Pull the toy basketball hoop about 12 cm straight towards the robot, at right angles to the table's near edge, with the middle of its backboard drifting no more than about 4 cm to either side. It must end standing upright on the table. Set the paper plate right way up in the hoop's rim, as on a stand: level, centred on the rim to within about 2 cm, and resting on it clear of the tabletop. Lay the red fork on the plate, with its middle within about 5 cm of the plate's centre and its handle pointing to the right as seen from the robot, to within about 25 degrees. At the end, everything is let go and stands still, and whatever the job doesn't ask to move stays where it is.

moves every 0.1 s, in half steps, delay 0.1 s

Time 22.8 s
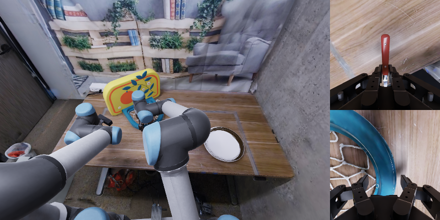C547 R461723413500600500494500400064 L409704368500600500586500448013

R502504497
R502504497
hold
hold
hold
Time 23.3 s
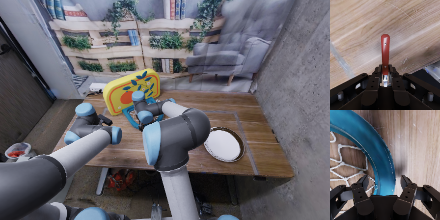C547 R462723412500600499494499400064 L409704368500600500586500448013

hold
hold
R499498502500500500460
R499498502500500500460
R500498500500500500460
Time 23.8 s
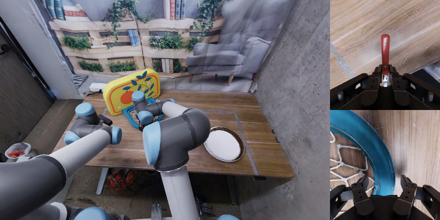C547 R462724412500600499494499400064 L409704368500600500586500448013

hold
R499498502502500501460
R499498502502500501464
R499498502502500501467
